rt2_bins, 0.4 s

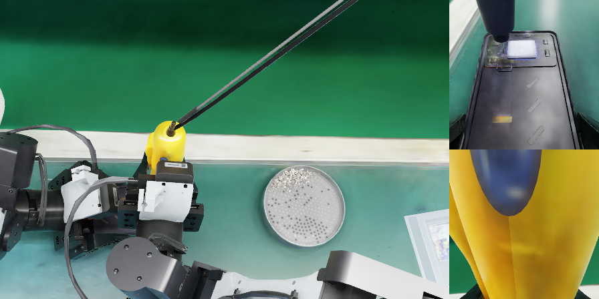R 255 -23 152, 99 -5 -11, -5 -100 -1, 39. L 222 39 13, 14 -85 -50, -99 -16 0, 80. Camera -6 12 865, 35 -15 -92, -4 -99 15

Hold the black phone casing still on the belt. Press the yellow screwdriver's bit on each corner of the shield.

0 128 130 120 122 132 129 255 128 128 128 128 128 128 156
